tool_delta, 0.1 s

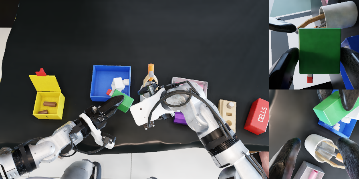R 31 610 210, -45 87 22, -37 -41 83, 49. L -46 636 222, 76 15 64, -22 97 3, 52. Camera 740, 0 92 38, 100 0 0

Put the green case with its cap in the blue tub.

R506504501495510520499 L500500500500500500488
